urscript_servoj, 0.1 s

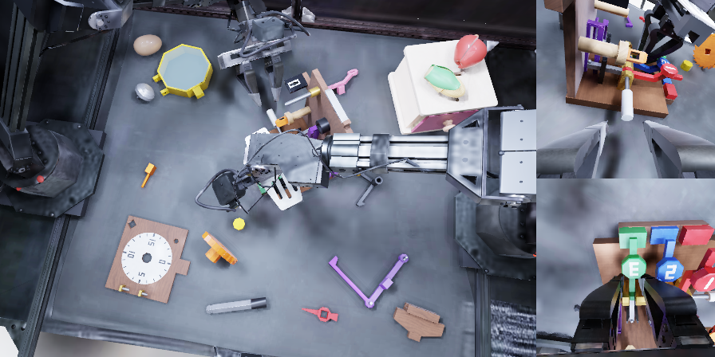R joints -2 32 -8 -6 73 -33, 40 -21 34, 10 -15 -98, 84 54 0, 17. L joints 47 46 -14 -55 91 110, 199 37 53, -80 -37 -47, -53 81 26, 33. Camera -128 -18 718, 23 4 -97, 13 -99 -1
servoj([-0.0426, 0.5554, -0.1398, -0.1056, 1.2825, -0.5725]) # right
rq_move(191) # right
servoj([0.8214, 0.7995, -0.2479, -0.9643, 1.5832, 1.9126]) # left
rq_move(129) # left

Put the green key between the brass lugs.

servoj([-0.0474, 0.5511, -0.1244, -0.1045, 1.2727, -0.5753]) # right
rq_move(192) # right
rq_move(124) # left
